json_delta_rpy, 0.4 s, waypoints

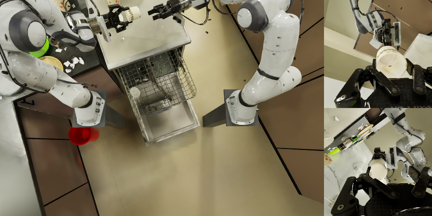R 437 84 224, -41 91 -3, -77 -33 55, 87. L 432 196 240, 38 -92 -10, -46 -10 -88, 67. Camera -254 28 1129, 18 -1 -98, -1 -100 0

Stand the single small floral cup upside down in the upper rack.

{"right": {"position": {"x": 11.7, "y": 2.7, "z": 7.6}, "rotation": {"roll": 3.8, "pitch": -0.2, "yaw": -1.0}, "grip": 1.00}, "left": {"position": {"x": -2.9, "y": -17.6, "z": -0.3}, "rotation": {"roll": -3.2, "pitch": 0.1, "yaw": 1.6}, "grip": 0.31}}
